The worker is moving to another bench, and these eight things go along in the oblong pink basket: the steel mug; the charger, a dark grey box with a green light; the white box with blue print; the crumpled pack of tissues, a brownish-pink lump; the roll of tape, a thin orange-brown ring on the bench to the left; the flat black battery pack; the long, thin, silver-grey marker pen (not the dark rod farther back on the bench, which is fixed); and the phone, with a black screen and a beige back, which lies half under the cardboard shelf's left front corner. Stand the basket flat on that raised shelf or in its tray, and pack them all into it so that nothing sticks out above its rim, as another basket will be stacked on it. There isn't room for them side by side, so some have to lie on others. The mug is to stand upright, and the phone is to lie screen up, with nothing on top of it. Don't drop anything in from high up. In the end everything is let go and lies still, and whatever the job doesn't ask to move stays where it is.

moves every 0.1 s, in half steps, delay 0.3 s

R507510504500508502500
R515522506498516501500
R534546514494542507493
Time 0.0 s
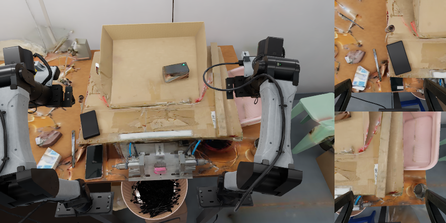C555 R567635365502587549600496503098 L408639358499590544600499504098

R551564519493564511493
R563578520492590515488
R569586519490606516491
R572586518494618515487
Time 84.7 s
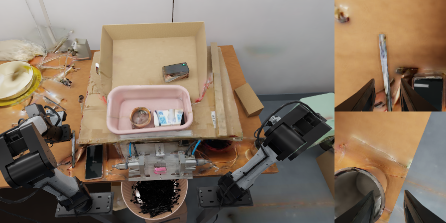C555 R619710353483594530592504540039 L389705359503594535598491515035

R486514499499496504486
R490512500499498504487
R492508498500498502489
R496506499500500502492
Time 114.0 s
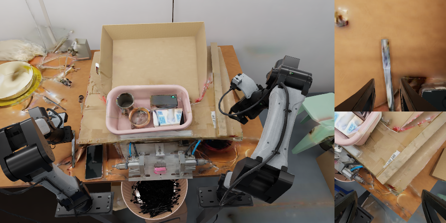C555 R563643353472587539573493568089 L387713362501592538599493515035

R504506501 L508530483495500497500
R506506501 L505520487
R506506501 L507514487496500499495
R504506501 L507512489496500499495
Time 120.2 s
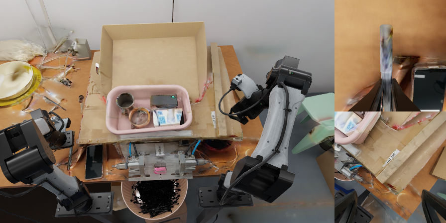C555 R563644353473588539573493568089 L392709354508596526598488514013

L604342554525564508500
L617350553525568506500
L628362550524570504500
L636370550524572502500
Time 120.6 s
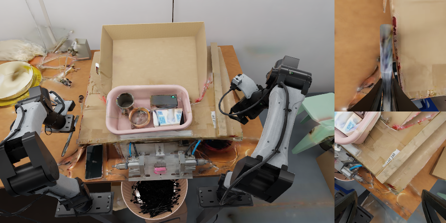C555 R563644353473588539573493568089 L404685359513596525599490489013

L644392550521574499500
L653412550517574498500
L661430550517572496500
L663440548517570496500
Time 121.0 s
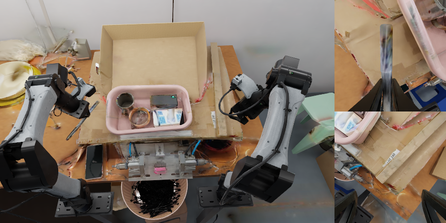C555 R563644353473588539573493568089 L425666365521595524588492452013

L666446545516566496500
L667448543514564493500
L668452543514558493500
L669456542515554491500
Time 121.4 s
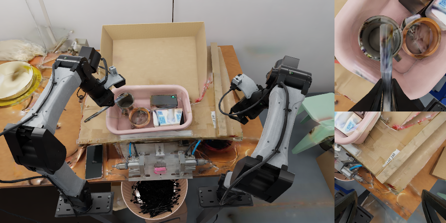C555 R563644353473588539573493568089 L451659372529594516562494422013

L663464540519548488500
L658472537523544483500
L627490527518534484500
L600506519514526487500
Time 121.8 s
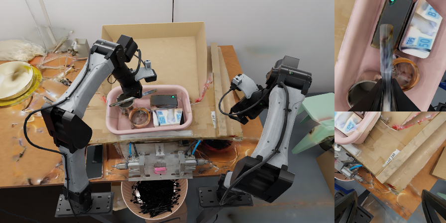C555 R563644353473588539573493568089 L479656380533594508535496406013

L558510508506516491500
L534504504503510495500
L520488501506506493500
L516480500506504491500
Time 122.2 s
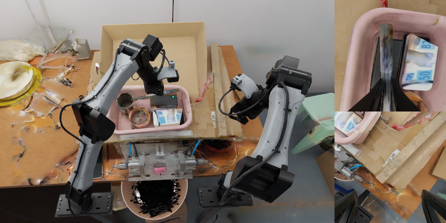C555 R563644353473588539573493568089 L497660384537593506519499402013

L515476498506504491500
L514474493506504493500
L514472493506504493500
L514472493506504493500
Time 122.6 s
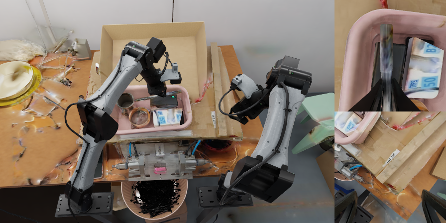C555 R563644353473588539573493568089 L499663386537593506518499402013

L514472493506504493500
L514472493506504491500
L514472495506504491500
L514472493506504493500
L512470493506504493500
L514468493506504491500
L516468496508504492500
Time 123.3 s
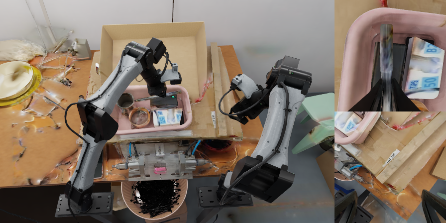C555 R563644353473588539573493568089 L499663386537593505518499402013

L516468496508504492500
L516468496508504492500
L514468495508504492500
L514468495508504492500
L512470495506504491500
L510470494506504493500
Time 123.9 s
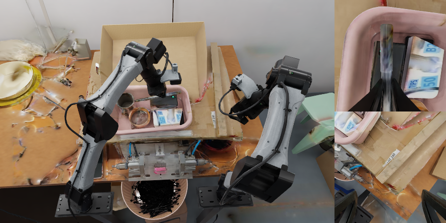C555 R563644353473588539573493568089 L499664385536593505518498402013

L510470494506504493500
L510470494506504493500
L509470496506504493500
L509472496506504493500
L511474497506504493500
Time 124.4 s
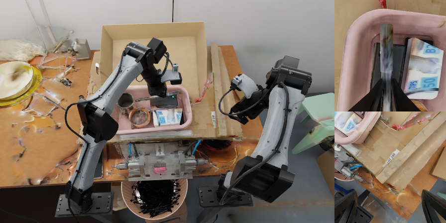C555 R563644353473588539573493568089 L499663385537593505517499402013

L511478497506504493500
L511478497506504493500
L513492497503504495500
L515506498499504498500
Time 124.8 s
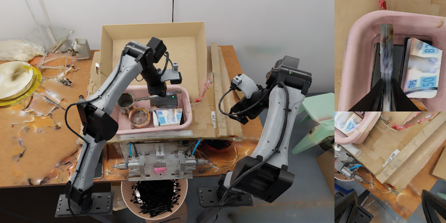C555 R563644353473588539573493568089 L499662385537593506517499401013

L514524495
L515540498
L510538494
L505506489
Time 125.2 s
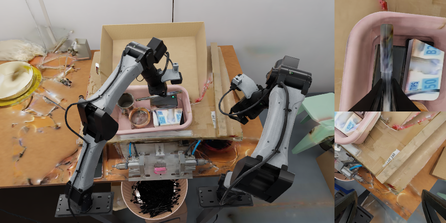C555 R563644353473588539573493568089 L500664386538592506517500401013

L503496486
L503496486
L505496489498502500520
L505496489498502500520
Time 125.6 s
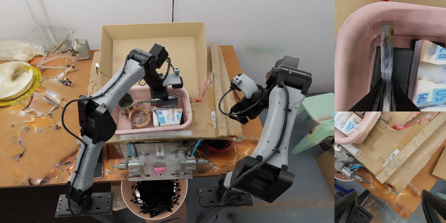C555 R563644353473588539573493568089 L501671387538592506517499401013

L505496489498502500511
L501496494
L501496494
L501496494
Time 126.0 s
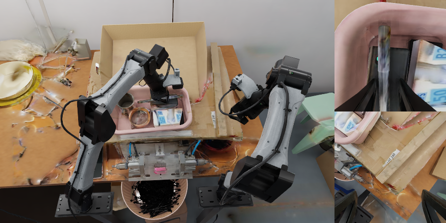C555 R563644353473588539573493568089 L502671386538592505516499401032

L506484501
L511474507
L493446494502494499505
L472426472502486499505
L431426436500474502510
L400420412499464504508
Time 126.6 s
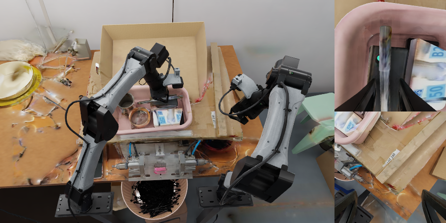C555 R563644353473588539573493568089 L501669386536593502516496401033

L383432397501454504512
L375452403501448506508
L371478404496440509512
L373492405495438511509
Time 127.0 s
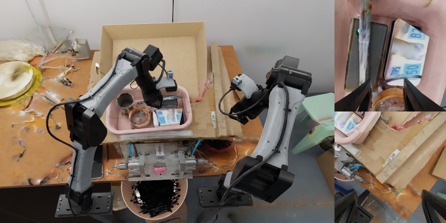C555 R563644353473588539573493568089 L491664373533595501526492404046

L373498407495432511514
L373502407497430512510
L375518412497424512513
L375536412497422512509
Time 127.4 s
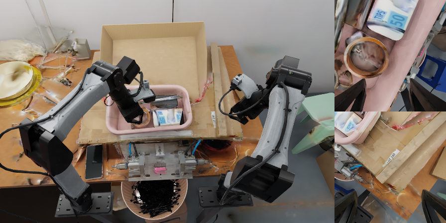C555 R563644353473588539573493568089 L471662355526596504551490415062

L380558417497416512513
L385572424497414512509
L391584432499410512511
L394590435499406512507
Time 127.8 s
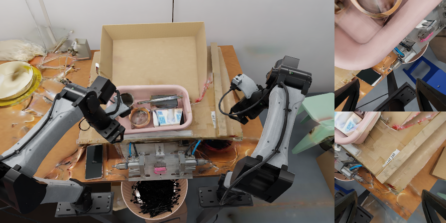C555 R563644353473588539573493568089 L451667338518598507578490439080

L403592441499406512508
L412594449500406510505
L432586465502426509500
L451578474502446507500
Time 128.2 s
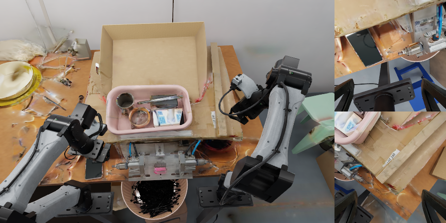C555 R563644353473588539573493568089 L434682325509599510598493480093

L472554489502470507500
L483536496501484506500
L487516503503490505500
L489506501503492505500
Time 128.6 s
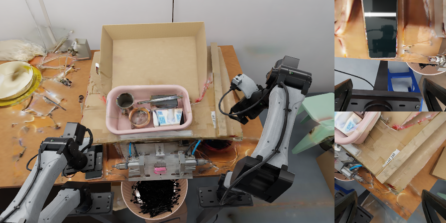C555 R563644353473588539573493568089 L424698319502599511599496516097

L489502501503494505500
L489500501503494505500
L489500501503496505500
L491498504503496505500
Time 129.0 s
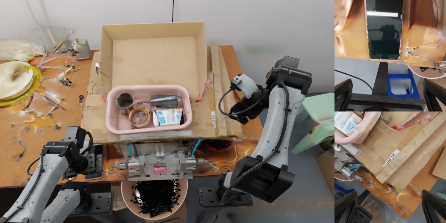C555 R563644353473588539573493568089 L423701319502599511598496520097

L491498504503496505500
L491498504503496505500
L491498504503496505500
L491498504503496505500
L491498504503496505500
L493498502
L496500501
hold
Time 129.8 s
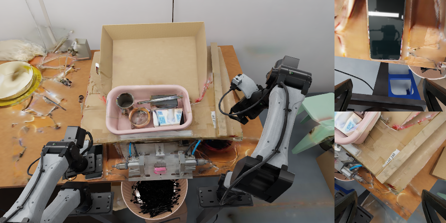C555 R563644353473588539573493568089 L423701319500599512598497520097

hold
hold
hold
hold
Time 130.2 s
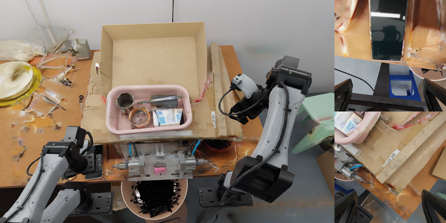C555 R563644353473588539573493568089 L422701319499599512598498521097

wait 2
L498512500
L498524500500504500500
L498552493498508500500
L496572491498514500500
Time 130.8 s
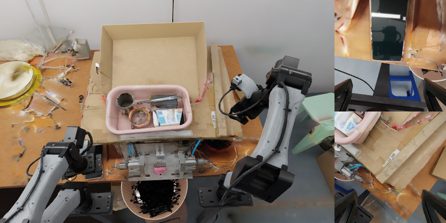C555 R563644353473588539573493568089 L422701319499599513598498522097

L499578487496514499500
L501574488494514499500
L503562495496510499500
L505554497498508500500
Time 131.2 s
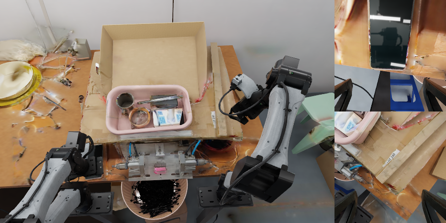C555 R563644353473588539573493568089 L421710320499599515598498521097

L502538507506506499500
L501528513512506501500
L501518515514506501500
L499514512512506503500
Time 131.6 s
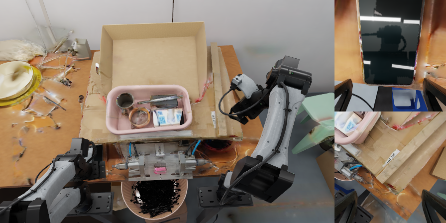C555 R563644353473588539573493568089 L420721321498598518598498519097

L501510506506506501500
L500504502
L503504497498506501500
L503502497
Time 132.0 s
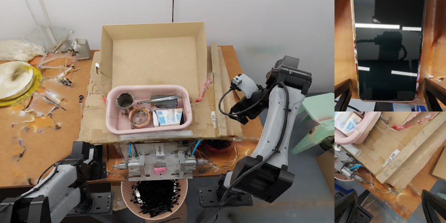C555 R563644353473588539573493568089 L420724323498597526598498518097

L503502497
L503502497
L503502497
L503502497
L503502497
L503502497
L503502497
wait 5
L503502497498502500460
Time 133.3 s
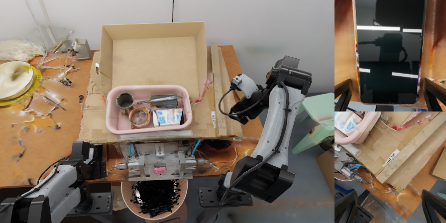C555 R563644353473588539573493568089 L420724324497596527598498518097

L503502497498502500460
L500502498498500500460
L500502498498500500460
L500502498498500500460
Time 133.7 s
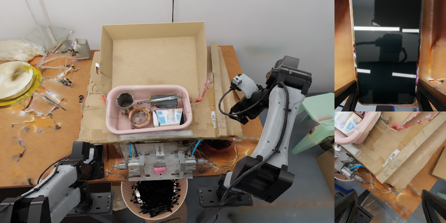C555 R563644353473588539573493568089 L420724324497596527599498516077

L489490493
L480478491
L453466490
L430456501
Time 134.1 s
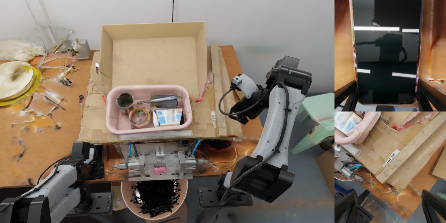C555 R563644353473588539573493568089 L420724324497596527599498516077

L392454513512508503490
L363452522516516504490
L371418530519526505490
L387384534521532507490
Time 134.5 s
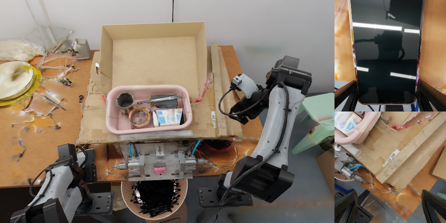C555 R563644353473588539573493568089 L411723317496598520597499525077

L437346548522540510490
L473328559522542512490
L511324573524550512490
L531326582524556512490
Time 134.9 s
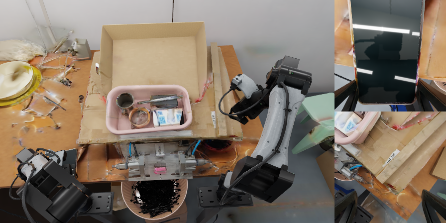C555 R563644353473588539573493568089 L395712316501598518597495523077

L557334586524566510490
L582344586524576504490
L606362582523584499490
L614372582523586499490
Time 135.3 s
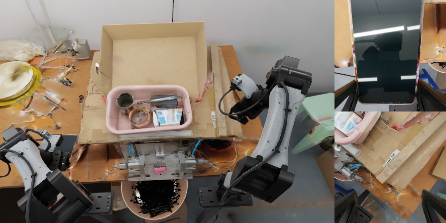C555 R563644353473588539573493568089 L398688322503598518600498494078

L631396580519588497490
L642414576518588494490
L651434574516580494490
L656442571514574493490
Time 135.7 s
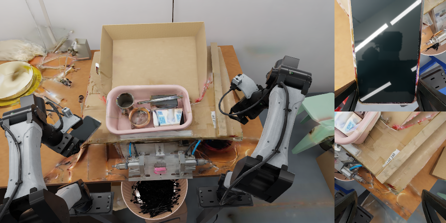C555 R563644353473588539573493568089 L416668333512598518584500446077

L657448574513564491490
L658450578513554491490
L658454576513546489490
L659456574513540489490
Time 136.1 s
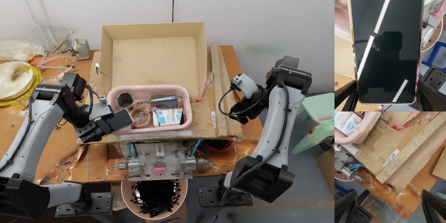C555 R563644353473588539573493568089 L440662344519598511547501412077

L653462573511532488490
L648470569511528488490
L618492556509520490490
L591510541509512490490
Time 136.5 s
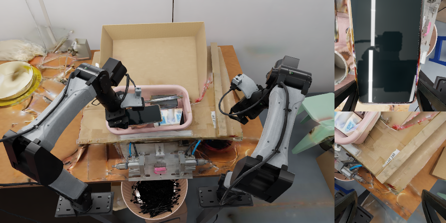C555 R563644353473588539573493568089 L466659355522597507518503402077

L553510527507506489490
L529502517507500489490
L515492508504498491490
L508490500502498492490
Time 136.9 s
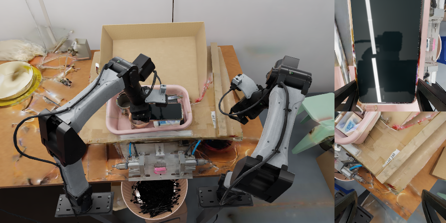C555 R563644353473588539573493568089 L484664363524597505505504400077

L508482500502498492490
L510480500502498492490
L510480502502498490490
L510480502502498490490
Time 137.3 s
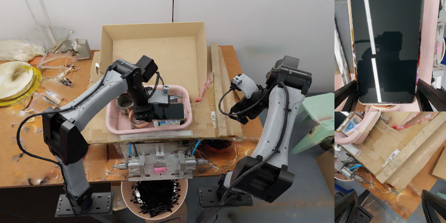C555 R563644353473588539573493568089 L485666365524597506504505400077

L510480500502498490490
L510480500502498490490
L510480500502498490490
L510480500502498490490
L510478502502498490490
L508480500502498492490
L508480500502498492490
L508480500502498492490
L508480500502498492490
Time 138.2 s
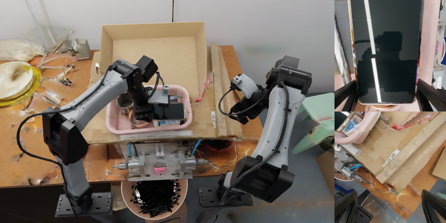C555 R563644353473588539573493568089 L486666365524597507505506400077

L508480500502498492490
L508480500502500492490
L508480500504500493490
L506482501503500495490
L505482503503500495490
L503482503503500495490
L503482503503500495490
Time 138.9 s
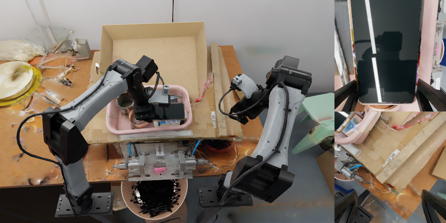C555 R563644353473588539573493568089 L486666364525597506505505400077

L503482503505500495490
L503482503505500495490
L503482503505500497490
L501482502
L501482502
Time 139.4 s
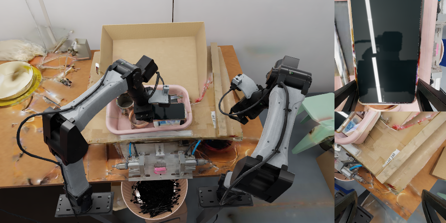C555 R563644353473588539573493568089 L486666364526596506505504400077

L501496502
L503512503
L501534502
L497554497
L495550495
L493538494
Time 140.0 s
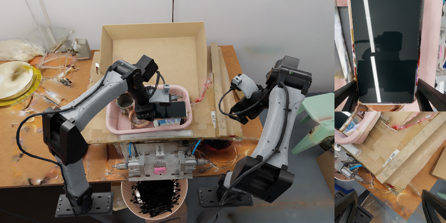C555 R563644353473588539573493568089 L487666366528596508505507400077

L495520495
L493508494
L495502495500500500514
L495502495500500500508
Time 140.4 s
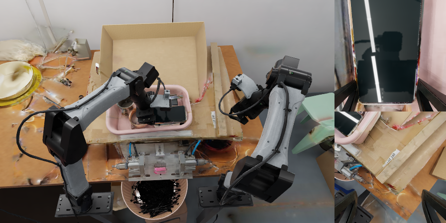C555 R563644353473588539573493568089 L488674366527596508505507400077

L495502495500500500506
L491506494
L491512494
L491512494
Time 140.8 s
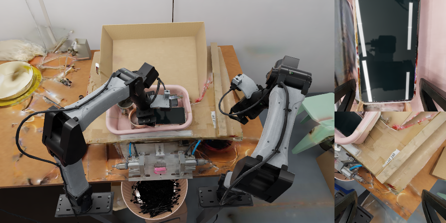C555 R563644353473588539573493568089 L488674366529595508505507400086

L491512494
L496500499
L499486504
L491442504495496495500
L485408502495492486500
L470390497494486474504
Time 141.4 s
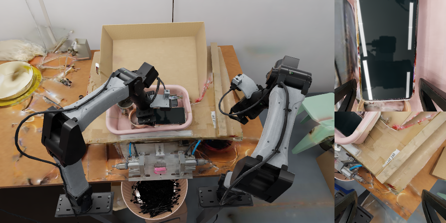C555 R563644353473588539573493568089 L488673366529595508505507400085

L451380496492478465500
L449386490494478468500
L458394488497482470500
L474430489497490481500
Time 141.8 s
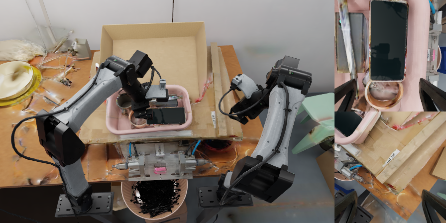C555 R563644353473588539573493568089 L485658365536593507510503401087

L481458495497494489500
L490484500495496495500
L493496502
L493502504
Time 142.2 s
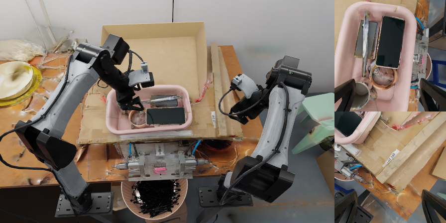C555 R563644353473588539573493568089 L478641363548587510519500402088

L491504504
L490506506
L490506506
L490506506
